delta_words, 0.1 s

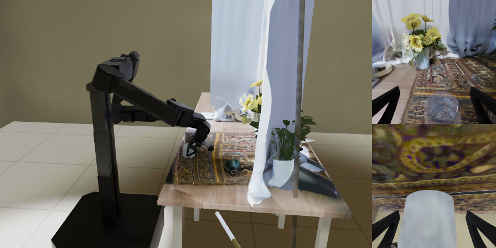R 22 794 1720, -50 86 11, -19 1 -98, 93. L 12 651 1989, 99 -9 -6, -5 5 -100, 99. Camera 825, 0 34 94, 100 0 0

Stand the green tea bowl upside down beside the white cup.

R right 36 up 42 near 15 tipnear 5 ccw 4 tipright 8 open 6 L right 0 tipaway 0 open 1
